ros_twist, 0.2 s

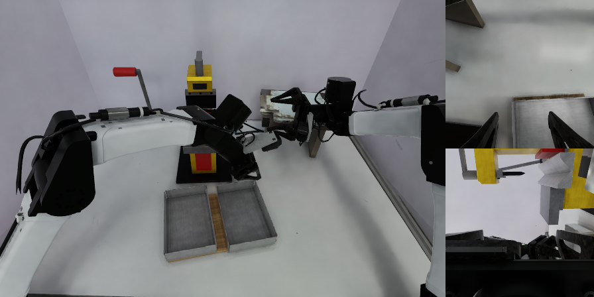R 457 -137 240, -3 100 -4, -2 -4 -100, 95. L 351 -85 132, 15 -63 -76, -98 -16 -6, 60. Camera -85 3 589, 75 0 -66, 1 -100 1

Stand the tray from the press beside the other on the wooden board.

right_twist: {linear: {x: 0.000, y: 0.000, z: 0.000}, angular: {x: 0.00, y: 0.00, z: 0.00}}
right_gripper: {position: 0.095}
left_twist: {linear: {x: 0.007, y: 0.002, z: 0.004}, angular: {x: 0.00, y: 0.00, z: 0.00}}
left_gripper: {position: 0.060}
